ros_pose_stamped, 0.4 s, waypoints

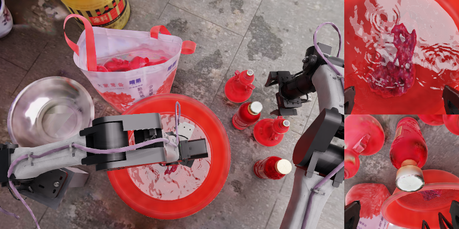R 487 -235 295, -13 28 -95, -87 -49 -3, 90. L 229 -9 186, 21 1 -98, -1 -100 -1, 90. Camera 119 -40 1146, 22 9 -97, 39 -92 0
right_pose: {position: {x: 0.4869, y: -0.2352, z: 0.2952}, orientation: {x: -0.854, y: 0.496, z: 0.127, w: 0.089}}
right_gripper: {position: 0.0896}
left_pose: {position: {x: 0.2291, y: -0.0094, z: 0.1864}, orientation: {x: -0.995, y: 0.007, z: -0.103, w: 0.004}}
left_gripper: {position: 0.0896}

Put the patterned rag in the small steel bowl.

right_pose: {position: {x: 0.4767, y: -0.2316, z: 0.2888}, orientation: {x: -0.850, y: 0.500, z: 0.144, w: 0.081}}
left_pose: {position: {x: 0.2265, y: -0.0109, z: 0.1728}, orientation: {x: -0.995, y: 0.002, z: -0.100, w: 0.007}}
